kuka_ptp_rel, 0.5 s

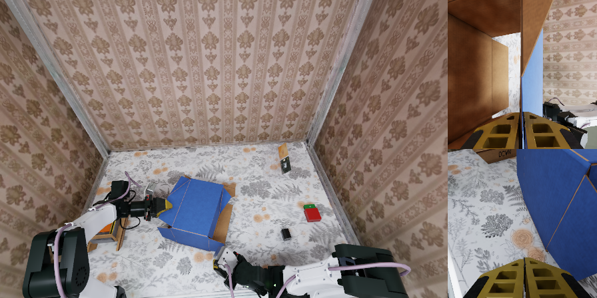R joints 79 71 10 33 20 10, 115 -16 87, 49 75 -45, 84 -55 0, 0. L joints 2 92 49 -24 71 -16, 304 159 154, 16 -94 -31, -9 -32 94, 3. Camera -89 -35 896, 67 -4 -74, -7 -100 -1

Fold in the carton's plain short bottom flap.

R: PTP_REL {A1 -0.48, A2 4.79, A3 -0.09, A4 4.94, A5 -0.53, A6 -0.18}
L: GRIP(0.0)
